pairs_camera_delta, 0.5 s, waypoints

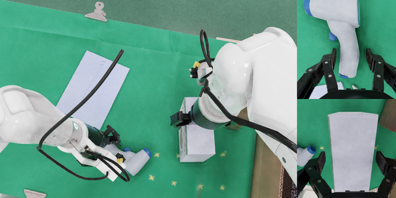R 121 66 757, 0 26 97, 100 -1 1, 90. L -107 148 869, 24 30 92, -66 74 -7, 55. Camera 895, 0 -30 -95

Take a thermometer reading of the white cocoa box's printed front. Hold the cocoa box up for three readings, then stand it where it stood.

R: position x=+2 y=+5 z=+9 rotation rx=-0.4 ry=+0.4 rz=-0.1 grip=-47 | L: position x=+3 y=+0 z=+1 rotation rx=+0.1 ry=+0.2 rz=+0.0 grip=-55
